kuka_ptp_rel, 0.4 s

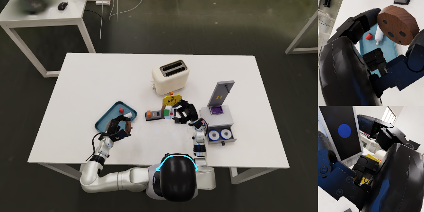R joints -18 -6 -2 -5 14 3 25, 309 -21 238, -17 97 16, 80 4 60, 46, tips 3 56 133, 1 112 128, -40 45 61. L joints 24 88 -5 -16 -46 -7 11, 271 211 134, 21 -80 -56, -97 -10 -21, 63, tips -7 -49 133, -8 -122 135, -41 -42 56. Camera -120 48 1046, 50 1 -87, 1 -100 0

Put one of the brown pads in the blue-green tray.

R: GRIP(0.0)
L: PTP_REL {A1 -6.09, A2 0.72, A3 -5.50, A4 5.79, A5 4.37, A6 6.84, A7 -1.07}
L: GRIP(18.7)
